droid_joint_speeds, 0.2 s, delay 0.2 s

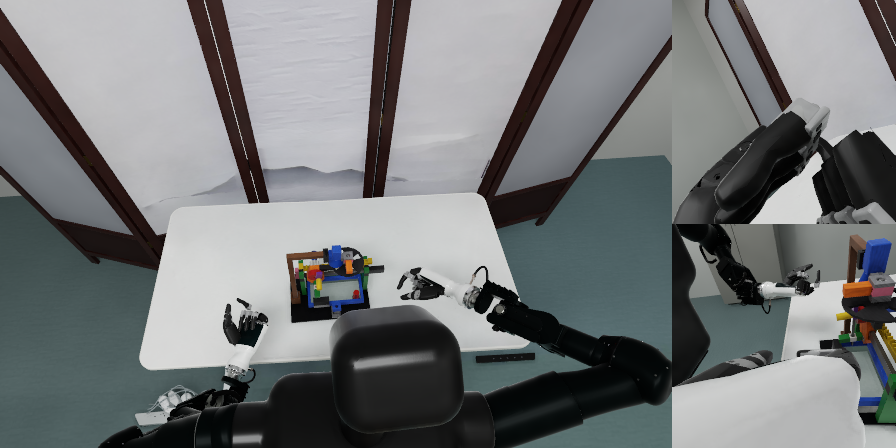R joints 97 -77 -29 124 -26 -3 4, 321 -131 257, -17 93 -32, 98 13 -16, 22, tips -18 141 185, -14 179 189, -25 143 149, -46 148 144, -68 151 138. L joints 7 47 -34 -106 -74 -48 -1, 348 309 176, 76 55 35, 65 -62 -44, 25, tips 45 118 189, 45 183 194, 49 130 149, 69 134 140, 89 138 129. Camera -104 41 1182, 57 -2 -82, -4 -100 -1

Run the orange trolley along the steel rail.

[-0.57, 0.46, 0.33, -0.14, 1.07, -0.26, 0.07, 0.70, 0.000, 0.000, 0.000, 0.000, 0.000, 0.000, 0.000, 0.000, 0.000, 0.000, 0.000, 0.000, 0.000, 0.000, 0.000, 0.18, -0.10, -0.30, 0.01, 0.08, 0.18, 0.06, 0.68, 0.000, 0.000, 0.000, 0.000, 0.000, 0.000, 0.000, 0.000, 0.000, 0.000, 0.000, 0.000, 0.000, 0.000, 0.000]
